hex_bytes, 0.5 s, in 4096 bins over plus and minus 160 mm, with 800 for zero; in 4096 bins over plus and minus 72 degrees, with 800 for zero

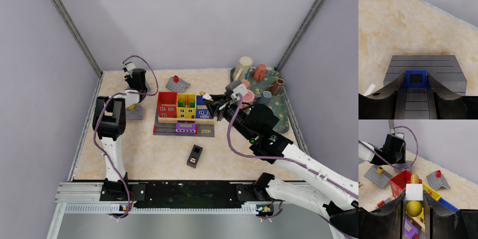R 86 515 379, -64 -7 77, 77 -1 64, 22. L -291 787 700, -47 38 80, 85 -5 52, 24. Camera 863, -3 87 50, 100 3 0

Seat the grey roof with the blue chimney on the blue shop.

67976E7F4826777838FFFBDFDD82214B86EC53CFFF
